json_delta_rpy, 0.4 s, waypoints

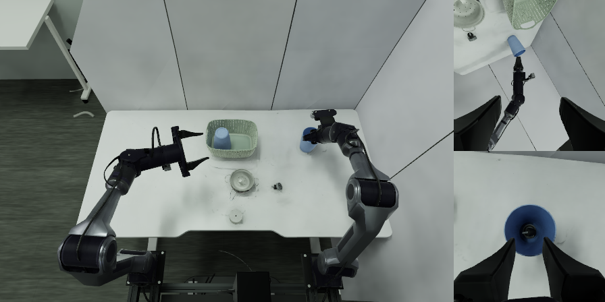R 470 -317 137, 49 7 -87, 16 -99 0, 33. L 324 107 297, 44 -84 -32, 82 23 52, 72. Camera -84 10 1015, 48 2 -88, 2 -100 -1

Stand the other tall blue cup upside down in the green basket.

{"right": {"position": {"x": 0.2, "y": 0.0, "z": 0.1}, "grip": 1.00}, "left": {"position": {"x": 0.0, "y": -0.2, "z": 0.1}, "grip": 0.73}}
